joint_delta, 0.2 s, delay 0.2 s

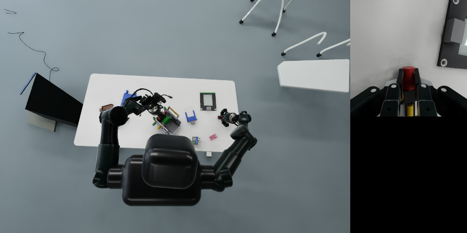R joints 62 -32 -45 31 43 40 -19, 427 -389 23, 32 31 -90, 91 17 38, 17. L joints -94 0 37 -55 46 -39 -10, 398 47 111, -1 -27 -96, -66 -73 21, 21. Camera 10 -45 1283, 31 0 -95, 2 -100 1

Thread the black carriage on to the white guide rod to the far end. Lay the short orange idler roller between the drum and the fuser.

R598435476660448448528483 L481514498480494495502515
